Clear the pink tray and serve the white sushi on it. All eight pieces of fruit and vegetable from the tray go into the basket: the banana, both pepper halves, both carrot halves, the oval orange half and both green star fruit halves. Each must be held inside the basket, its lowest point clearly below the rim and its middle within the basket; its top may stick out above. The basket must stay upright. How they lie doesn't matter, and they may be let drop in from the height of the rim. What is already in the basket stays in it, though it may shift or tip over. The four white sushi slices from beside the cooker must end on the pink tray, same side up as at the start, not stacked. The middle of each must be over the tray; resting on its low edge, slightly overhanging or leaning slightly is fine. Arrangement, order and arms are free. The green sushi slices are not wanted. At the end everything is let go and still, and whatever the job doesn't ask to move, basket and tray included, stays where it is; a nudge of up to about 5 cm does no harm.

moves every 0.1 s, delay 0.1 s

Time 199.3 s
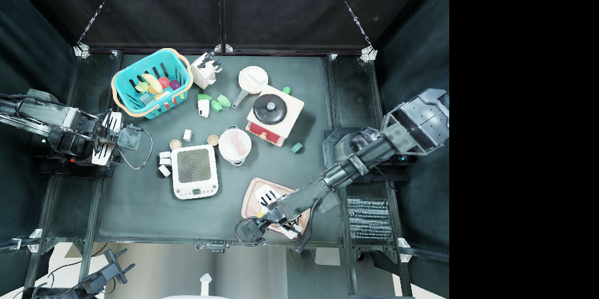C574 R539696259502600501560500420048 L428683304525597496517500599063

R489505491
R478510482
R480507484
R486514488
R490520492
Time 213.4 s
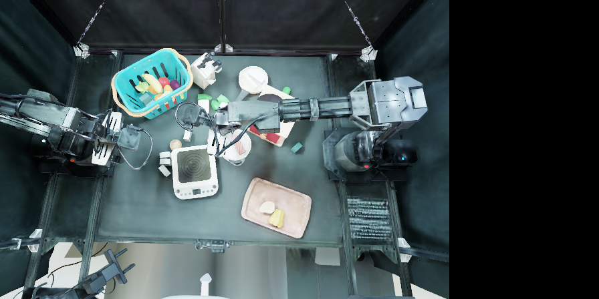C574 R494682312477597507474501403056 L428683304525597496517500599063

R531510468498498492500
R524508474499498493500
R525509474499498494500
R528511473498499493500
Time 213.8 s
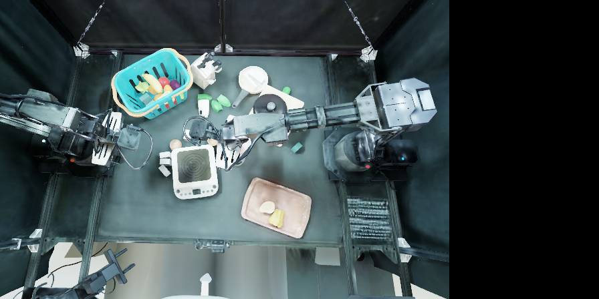C574 R502685303485599505475501403056 L428683304525597496517500599063

R532512470498498492500
R526510475499498493500
R526510475499498493500
R527511474499498493500
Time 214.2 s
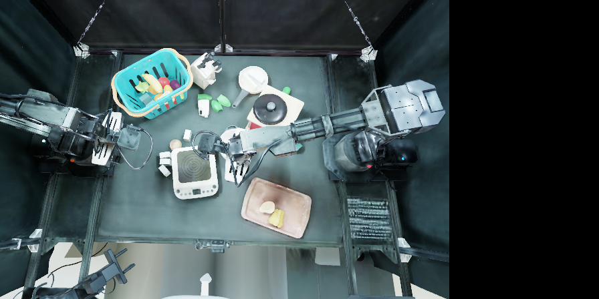C574 R510688294491600503476501403056 L428683304525597496517500599063

R528511473499498494500
R526510475499498495500
R523509480499499495500
R518507486499499496500
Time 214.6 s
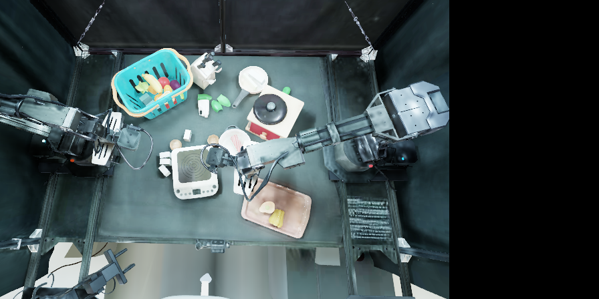C574 R517690286496600501477500403056 L428683304525597496517500599063

R516507489500499496500
R515506490500499497500
R514506491500499497500
R513506492500499497500
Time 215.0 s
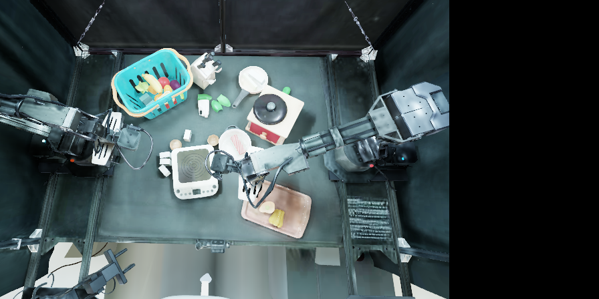C574 R521692282499600500477500403056 L428683304525597496517500599063

R511506493
R511505493
R511505493
R510505496
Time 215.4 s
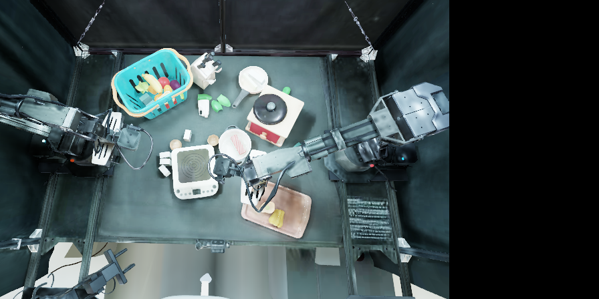C574 R523692280500600500477500403056 L428683304525597496517500599063

R508504498
R507504499
R506504499
R506504499
R506503499
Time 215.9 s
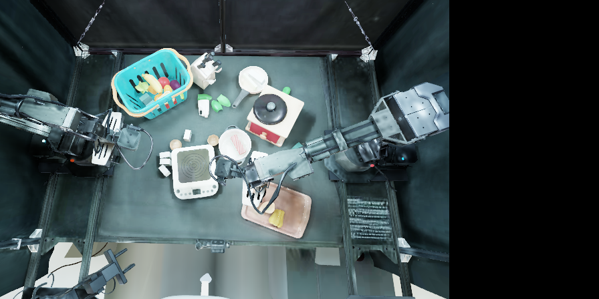C574 R523693279500600500477500403056 L428683304525597496517500599063

R505503500
R503502500
hold
hold
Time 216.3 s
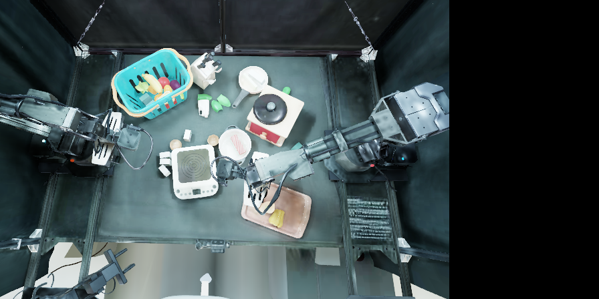C574 R525693279501600500478501403056 L428683304525597496517500599063

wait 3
R510502489
R520504477
R519503477
R520507476500498499500
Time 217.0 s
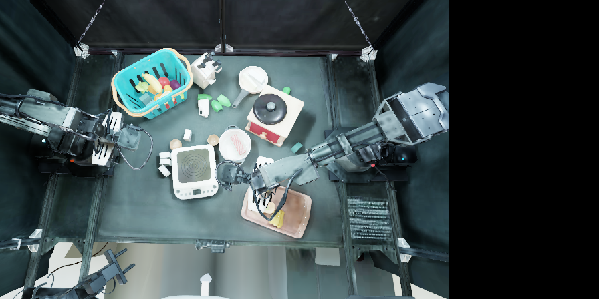C574 R529694274501600501478501403056 L428683304525597496517500599063

R521512476
R518512478
R514521482
R509528488
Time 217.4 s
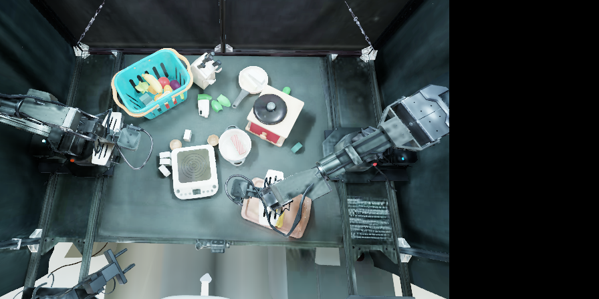C574 R536698266502600501479501402056 L428683304525597496517500599063

R506529493
R504530497
R502528499
R501526501
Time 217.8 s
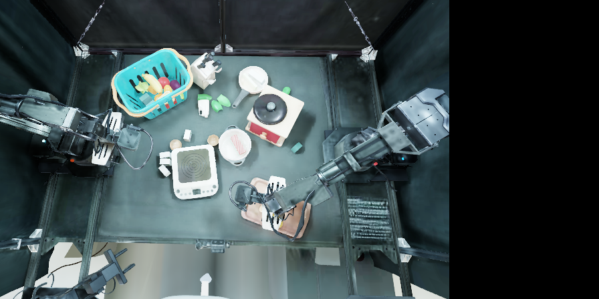C574 R538705264500600500479500402056 L428683304525597496517500599063

R502523501
R502516501
R501514501
R501514501
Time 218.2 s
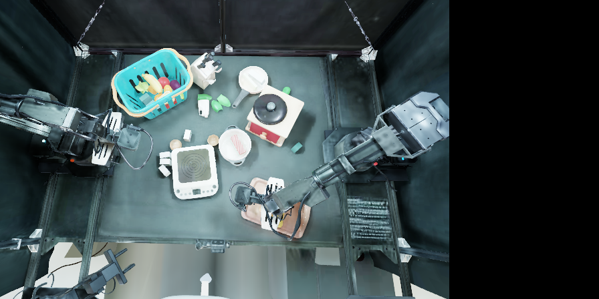C574 R538710264500600500479500402056 L428683304525597496517500599063

R501515501
R502515501
R502515501
R502514501
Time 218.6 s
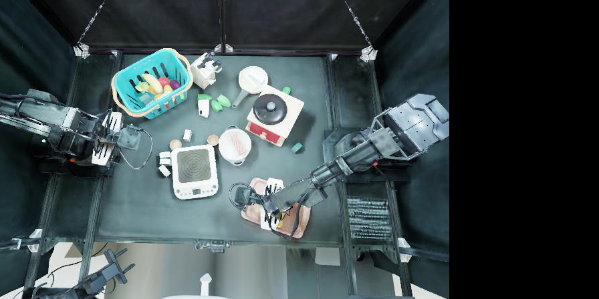C574 R537713263500600500479500402056 L428683304525597496517500599063

R502512501
R502509502
R501507502
R502506501
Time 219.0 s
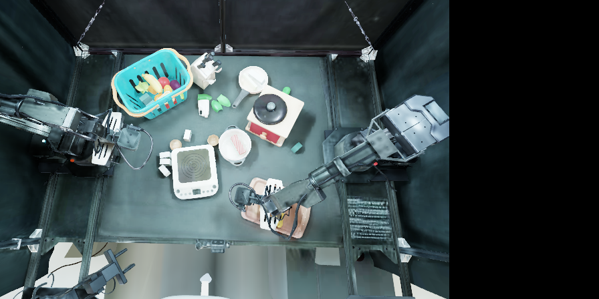C574 R537715263500600500479500402056 L428683304525597496517500599063

R502506501501501499460
R502506501501501499460
R501505501501500499460
R501504501501500499463
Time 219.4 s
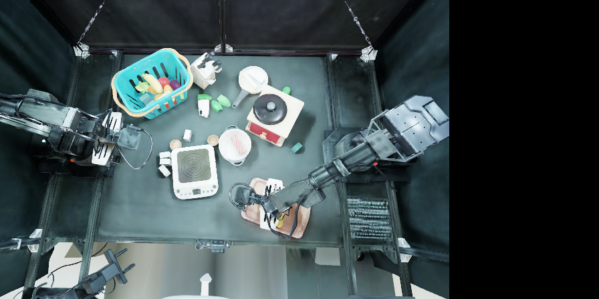C574 R538715264501600500478500402038 L428683304525597496517500599063

R501504502501500499463
R502504501501500499463
R501504501
R501504501
R501504501
R501504501
R501504501
R501504501
R501504501
R501504501
R501504501
R501492501
R501479501
R491464509500500502490
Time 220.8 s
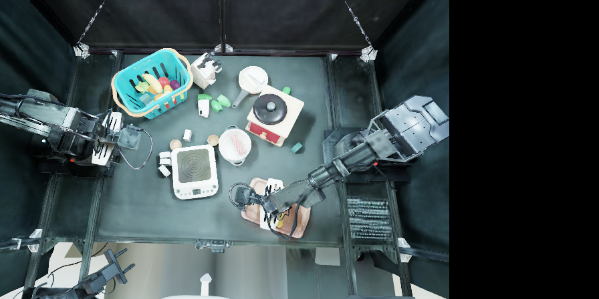C574 R538715264502600501478502402038 L428683304525597496517500599063

R478452515500500506490
R464450527500500510490
R456453535501501511490
R457461536501502511490
